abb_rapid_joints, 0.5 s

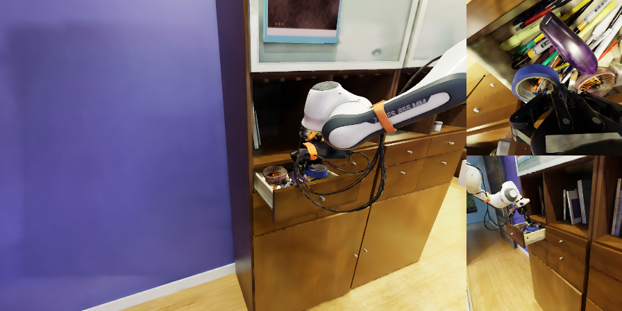R joints 0 2 19 -116 -25 132 61, 613 156 -28, 36 -18 -91, 45 89 0, 13. Camera 75 639 281, 90 -29 -34, -33 -94 -6
MoveAbsJ [0.0,2.3,19.5,-115.9,-24.6,132.5,61.0], vmax, fine, tool0;
g_MoveTo 12.7;

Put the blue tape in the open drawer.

MoveAbsJ [0.2,3.2,19.5,-114.9,-25.1,132.3,61.6], vmax, fine, tool0;
g_MoveTo 0.0;
